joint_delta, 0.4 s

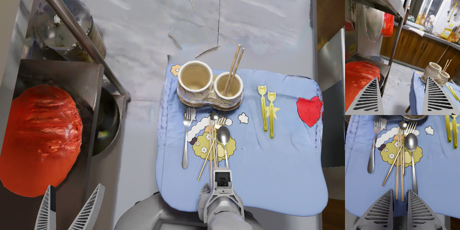R joints 69 14 -157 -129 -164 28 -11, 361 -59 24, 26 2 -97, 9 -100 0, 35. L joints 126 -17 -9 -163 -16 23 -14, 333 257 230, 92 -1 -38, 11 -95 30, 119. Camera 374 3 857, 22 9 -97, 9 -99 -7

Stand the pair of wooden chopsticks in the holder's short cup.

R488503496505499507503501
